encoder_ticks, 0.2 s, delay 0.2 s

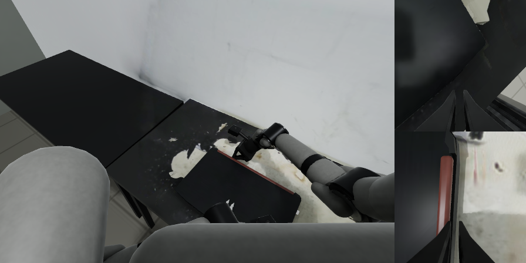R joints -18 14 -24 -66 -12 35 -54, 551 -98 29, 11 51 -85, 80 -55 -22, 8. L joints 6 29 -65 -120 -3 69 -21, 190 -92 42, -17 -44 -88, -91 -28 32, 9. Torso joints 720. Base. Camera 64 60 708, 68 0 -73, 0 -100 -1
1839,2211,1778,1292,1916,2443,1438,8,2114,2379,1308,688,2012,2834,1807,9,720,0,0,2048

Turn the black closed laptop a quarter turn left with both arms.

1813,2295,1748,1116,1985,2573,1416,83,2114,2399,1296,531,2047,2969,1839,83,720,0,0,2049
